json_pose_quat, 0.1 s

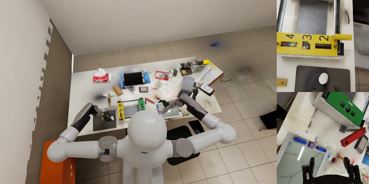R 398 -179 144, 21 48 -85, 71 53 47, 69. L 304 322 92, 7 -33 -94, -97 -23 1, 42. Camera -80 33 1331, 46 1 -89, 0 -100 -1
{"right": {"position": [0.398, -0.179, 0.144], "rotation": [0.008, -0.403, -0.873, -0.273], "gripper": 0.069}, "left": {"position": [0.304, 0.322, 0.092], "rotation": [0.108, 0.775, -0.609, 0.133], "gripper": 0.042}}

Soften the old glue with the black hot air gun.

{"right": {"position": [0.403, -0.241, 0.151], "rotation": [-0.073, -0.362, -0.893, -0.257]}, "left": {"position": [0.304, 0.319, 0.094], "rotation": [0.110, 0.774, -0.609, 0.134], "gripper": 0.044}}
